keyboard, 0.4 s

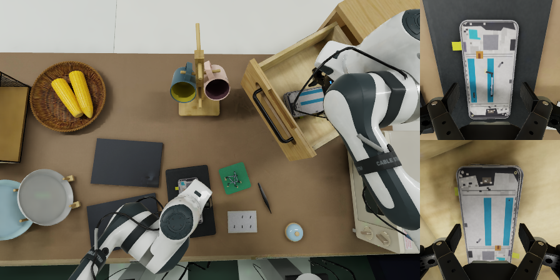R 337 645 227, 0 100 0, -21 0 98, 88. L -43 842 -91, 3 100 1, 99 -3 12, 87. Camera 873, 3 99 16, 100 -3 0

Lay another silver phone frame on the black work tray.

R> x1 L> a1
